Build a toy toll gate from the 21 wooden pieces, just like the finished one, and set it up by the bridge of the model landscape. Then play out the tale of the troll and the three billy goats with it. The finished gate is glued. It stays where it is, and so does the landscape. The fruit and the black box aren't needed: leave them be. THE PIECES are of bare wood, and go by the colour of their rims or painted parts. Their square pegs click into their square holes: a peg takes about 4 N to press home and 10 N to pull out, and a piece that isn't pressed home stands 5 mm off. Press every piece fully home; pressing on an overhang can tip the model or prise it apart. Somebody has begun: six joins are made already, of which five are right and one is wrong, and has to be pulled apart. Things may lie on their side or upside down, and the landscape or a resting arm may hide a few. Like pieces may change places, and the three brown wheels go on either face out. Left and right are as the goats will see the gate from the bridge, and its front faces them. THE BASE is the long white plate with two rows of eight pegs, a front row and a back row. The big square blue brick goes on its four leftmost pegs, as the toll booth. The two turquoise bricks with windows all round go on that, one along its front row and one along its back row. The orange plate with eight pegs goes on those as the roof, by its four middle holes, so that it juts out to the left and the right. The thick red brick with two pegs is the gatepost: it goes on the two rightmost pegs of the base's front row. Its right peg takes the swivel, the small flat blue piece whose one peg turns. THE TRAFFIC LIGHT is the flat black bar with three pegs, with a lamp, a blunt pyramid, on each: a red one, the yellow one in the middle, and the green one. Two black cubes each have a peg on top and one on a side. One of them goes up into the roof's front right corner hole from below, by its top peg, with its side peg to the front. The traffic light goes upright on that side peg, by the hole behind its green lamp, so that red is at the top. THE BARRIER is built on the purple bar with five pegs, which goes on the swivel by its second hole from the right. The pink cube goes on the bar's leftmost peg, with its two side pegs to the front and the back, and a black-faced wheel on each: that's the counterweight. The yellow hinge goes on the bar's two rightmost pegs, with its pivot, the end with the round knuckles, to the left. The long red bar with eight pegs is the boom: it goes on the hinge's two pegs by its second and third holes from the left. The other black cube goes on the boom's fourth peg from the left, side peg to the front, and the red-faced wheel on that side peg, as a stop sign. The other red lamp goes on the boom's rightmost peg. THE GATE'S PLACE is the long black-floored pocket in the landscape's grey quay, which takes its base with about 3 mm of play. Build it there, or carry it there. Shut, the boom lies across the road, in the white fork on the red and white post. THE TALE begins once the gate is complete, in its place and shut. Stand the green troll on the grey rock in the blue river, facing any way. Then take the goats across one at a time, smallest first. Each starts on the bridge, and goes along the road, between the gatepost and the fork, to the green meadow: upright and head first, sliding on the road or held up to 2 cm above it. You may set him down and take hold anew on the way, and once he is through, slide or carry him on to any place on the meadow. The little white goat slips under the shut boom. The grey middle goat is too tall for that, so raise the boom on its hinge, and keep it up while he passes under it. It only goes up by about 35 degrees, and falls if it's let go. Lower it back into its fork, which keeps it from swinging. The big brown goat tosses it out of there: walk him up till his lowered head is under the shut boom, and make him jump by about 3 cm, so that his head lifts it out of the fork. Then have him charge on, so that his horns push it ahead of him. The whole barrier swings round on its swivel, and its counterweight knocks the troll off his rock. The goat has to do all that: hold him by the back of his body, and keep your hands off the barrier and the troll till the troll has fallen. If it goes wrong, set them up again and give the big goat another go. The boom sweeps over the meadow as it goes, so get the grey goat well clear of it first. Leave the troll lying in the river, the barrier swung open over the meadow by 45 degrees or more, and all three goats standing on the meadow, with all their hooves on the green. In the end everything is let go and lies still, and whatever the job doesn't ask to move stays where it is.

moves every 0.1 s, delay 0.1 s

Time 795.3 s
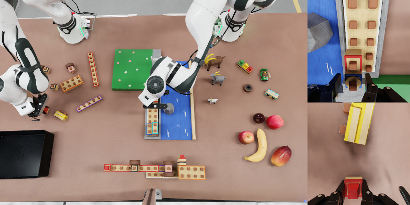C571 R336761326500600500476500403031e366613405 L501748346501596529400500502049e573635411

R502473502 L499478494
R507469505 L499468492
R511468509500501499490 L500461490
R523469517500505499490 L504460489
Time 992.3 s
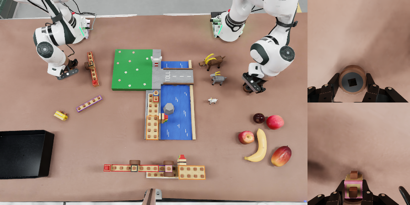C571 R367757393486596526412500452032e364595440 L641761359500600499447501585052e612602424

hold
hold
hold
hold
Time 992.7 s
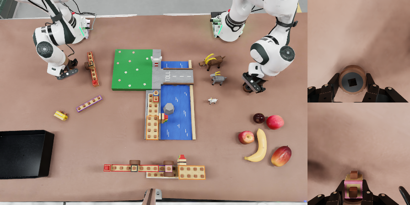C571 R367757393486596525412500452032e364595441 L641761360500600500446500584052e612602424

hold
hold
hold
hold
R500494501 L500493499
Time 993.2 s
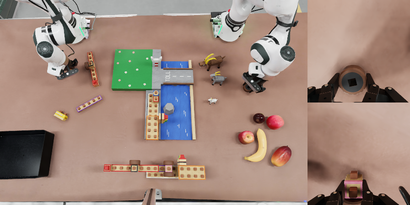C571 R367757393486596525412500452032e364595441 L641761360500600500446500584052e612602424

R500487501 L500486499
R501480500 L499480499
R502476499 L496477499
R506474497 L490476500499498502490
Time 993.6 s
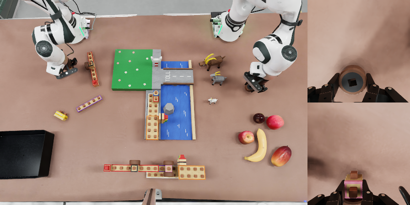C571 R367754393485595526412499453032e364595444 L643758359502600501449500586052e614601427

R509474497 L486476501499497503490
R520473493496497499490 L474473499500495506490
R531472489493495500490 L464469496501493508490
R540473486490494500490 L455468492501492511490
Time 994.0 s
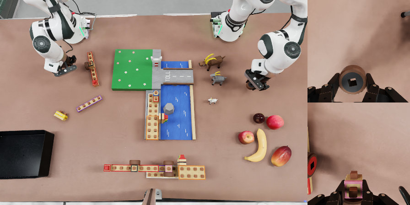C571 R369747392485596524412498452032e363593453 L640751360502600503448498585052e622597435

R545475486488495501490 L451467488501491512490
R545477486488495502490 L452466486502491512490
R544480486488495502490 L454468484503491511490
R544482485487495502490 L454469483503491510490
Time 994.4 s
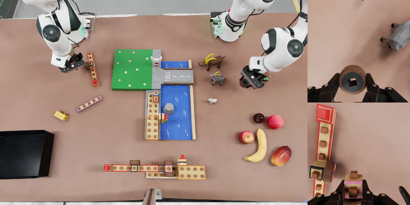C571 R382739389482598512415491448032e364593462 L627743360489599506443489582052e635595442

R545483482486495501490 L452470482504490509490
R534487483489496501490 L462477485503492507490
R534488481489495501490 L461478485503491508490
R536488479487494502490 L458477484504490509490
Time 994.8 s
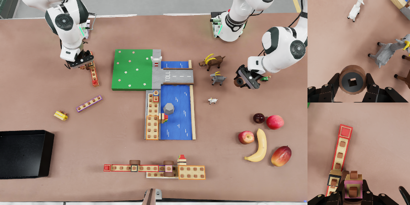C571 R393735387480598501417484446032e364594467 L616737358481598510441481578052e638595444

R542486476485493503490 L452474484505489510490
R535489480488494503490 L462478484504491508490
R537489481488493503490 L461478483505491507490
R540488479487493503490 L459478483506490508490
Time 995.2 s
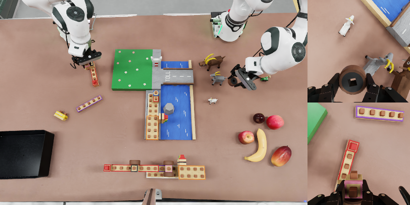C571 R403731383477597489420475445032e366594469 L605732357471595514438471573052e637595443

R546487476485492503490 L455477482507489509490
R538491480489494501490 L467483482504491505490
R540492480489493501490 L467485480505492504490
R541493478489493502490 L464484480506491505490
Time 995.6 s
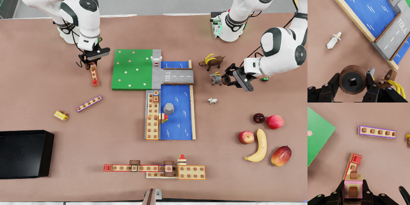C571 R413726380475593474424465445032e368594471 L594726356460590518438459567052e635595442

R547492476487492503490e517499472 L458481479507490506490
R541497481491494502490 L469487479504493503490
R544499482492494502490 L467487479505494503490
R546499482492494502490 L462486480506493504490
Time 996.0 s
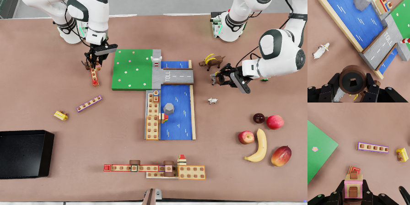C571 R421722376474588460429454447032e370594470 L583720355451584521437449558052e628595439

R552497480490493503490 L456483479507492506490
R543500484493495502490 L465490479504494503490
R545499483493495503490 L463491480504494504490
R547498481492494503490 L459490480506494505490
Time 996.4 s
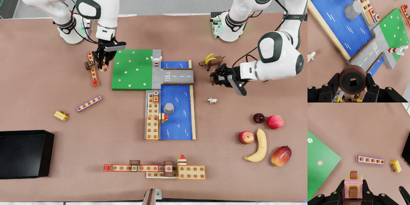C571 R431718372473581448433445449032e373594465 L574715353443578525438439550052e620596437

R553496479490494504490 L453486480508493507490
R545501484494495502490 L464492481506494504490
R548502484495495502490 L463493480507493503490
R550501481494495502490 L458492480508492504490
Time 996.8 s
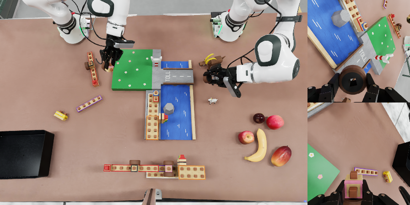C571 R441714369472572437439436454032e377595458 L564709351436572528442431544052e612598435

R555498479491494503490 L452488480510492506490
R548503485495496501490 L462494482508494504490
R551504487495496501490 L460495482508494504490
R553503486494495502490 L457495481509493505490e472515481
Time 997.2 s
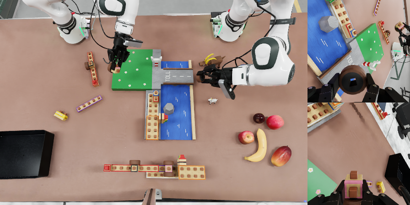C571 R451710365471563428444428459032e381596448 L554704350430564531445424535052e607599433

R558500484492494503490 L450492481511493506490
R548505488495496501490 L460497483508494504490
R549506487496496501490 L458498483509494504490
R550505484495496502490 L454497484510494505490
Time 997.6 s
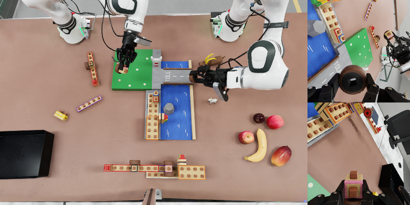C571 R462706362472554420449422465032e386600439 L543699348425557533449418527052e603601430

R555501481493496503490 L448495484511494506490
R545507485495497501490e531525467 L458501485509495504490
R544510485496498501490e532527470 L456503485509496504490
R543509484496498502490 L452503486510495504490
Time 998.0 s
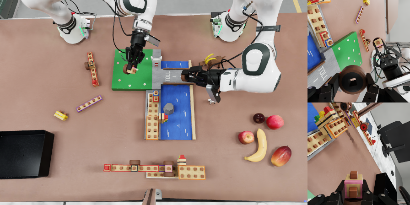C571 R473702359474545415453417471032e392604432 L533694347420550534454413519052e600603428

R545505482495497502490 L446501487511495506490
R537509486497498502490 L456506488509496504490
R536511486498498502490 L457512492508496503490
R533512485498498503490 L459515493508496503490
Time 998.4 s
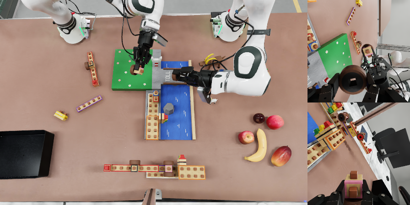C571 R482699356475538411454414477032e398608429 L522691346417542536459410511052e596606426

R532511484499498503490 L459515495509496504490
R529512486500498503490 L462516495508496503490
R522514488501499503490 L467518495507497502490
R516516490502499503490 L471519495505497501490
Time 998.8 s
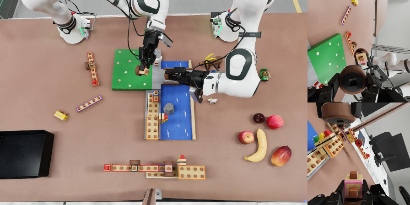C571 R488697355476534409455413480032e402612427 L513691347415538537462408506052e593608425

R512517491502499503490 L474519495504497501490e488513489
R510517491503499502490 L476518494504497500490e489512490
R510517491503499502490 L477518493504496500490
R509516491503499502490 L478518492503496500490
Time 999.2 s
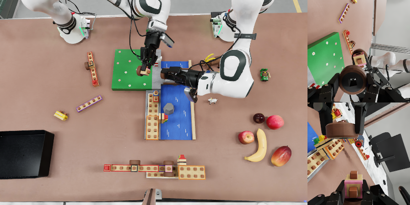C571 R489697354475533409456413480032e404613426 L509692349415536538463407505052e591609425

R508516492503499502490 L478518491503496500490
R506515495 L478519491503496500490
R503511497 L481519490503495500490
R501505499 L483519489503495499490
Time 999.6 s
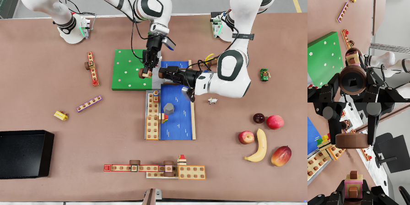C571 R491701352475534409457412478032e405616424 L507692350415535539464407505052e591609425

L485518489503495499490
R498496501 L486517490503496499490
R498495501 L486517490503496499490
R498496502 L486517490503496499490
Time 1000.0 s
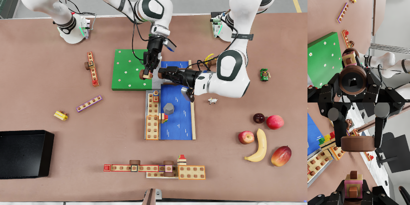C571 R492702352475535410458412478032e406617423 L507693350415535538463407504052e591609424

R498496502 L487516491502497499490
R498496502 L491513493
R497496501 L496507495
R497497501 L499500497
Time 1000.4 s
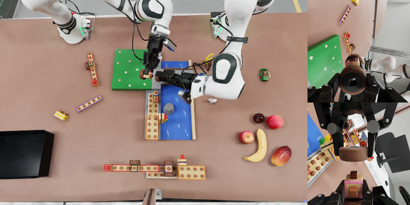C571 R492702352476535410457412477032e406617423 L503697348414535537462407501052e588611423

R497498501 L501496499
R497500502 L502494501
R497501502 L502495503
R497501501 L502496504
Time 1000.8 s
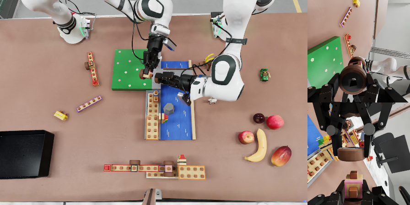C571 R492701352476535410457412478032e406616423 L503698346414536536462408501052e587612422

R498501501 L501496504
L501496504
L502497504
L502498504
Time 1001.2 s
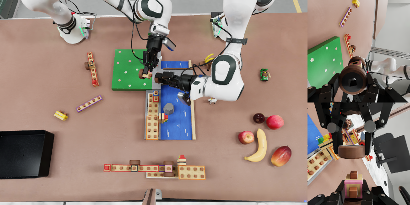C571 R491701352476535409458412478032e405616423 L503697346414536536462407501052e587612422

L502499504
L502500504
L502501504
L501501503
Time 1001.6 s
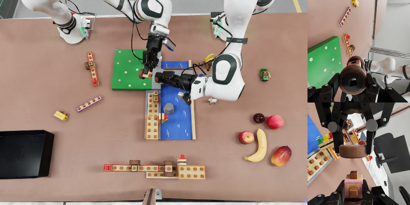C571 R491701352476535409458412478032e405616424 L503697347414535536463407501052e588612422

L501501502
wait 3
L495502503
L491503505
L489504506
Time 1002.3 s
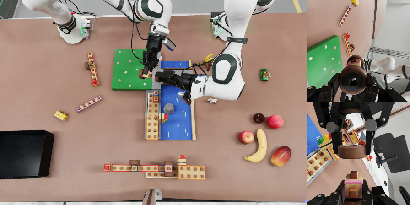C571 R491701352476535409458412478032e405616424 L503697348414535536463407500052e588612423

L491504504
L491505501
L492506499
L492506497
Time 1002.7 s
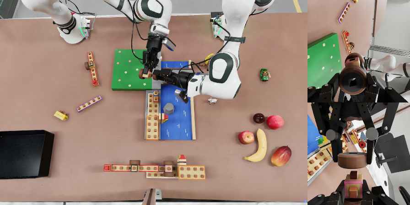C571 R491701352476535409458412478032e405616424 L500697350414535538463407501052e587612423

L491506497
L490506497499497500490
L491505496499497500490
L493504495500497500490
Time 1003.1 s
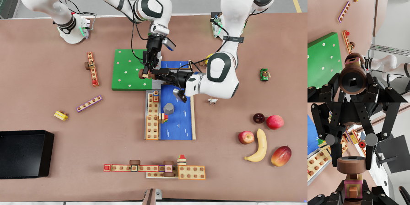C571 R491701352476535409458412478032e405616424 L499698352415535539462407501052e587612424

L495503493500497501490
L496502492500497501490
L496502492500496501490
L496502492500496501490
